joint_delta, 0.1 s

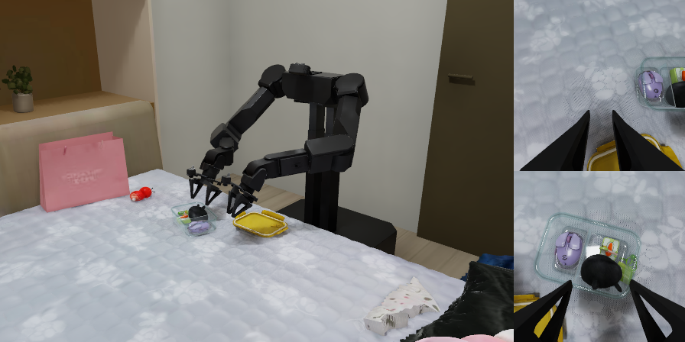R joints -51 10 60 -66 -45 -49 63, 600 -83 87, 48 -3 -88, -6 -100 0, 87. L joints 61 -23 -70 62 64 17 -47, 650 143 118, 56 -19 -81, -32 -95 -1, 33. Camera 1700 1211 818, -70 -63 -34, -67 74 0

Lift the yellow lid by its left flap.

R506569517406464652500501 L500500500497500502500499
